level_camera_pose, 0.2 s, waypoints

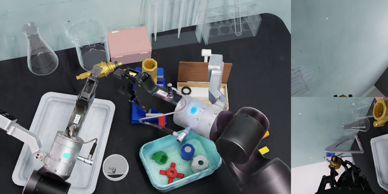R -42 614 416, -79 22 57, 13 97 -20, 38. L -99 610 437, 37 -49 79, 6 -83 -55, 24. Camera 852, 0 85 53, 100 0 0
R490653354421522557513597480038 L475652359537451579506417445024

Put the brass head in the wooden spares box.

R489653354421522557513597480038 L475655358536451579512418444010
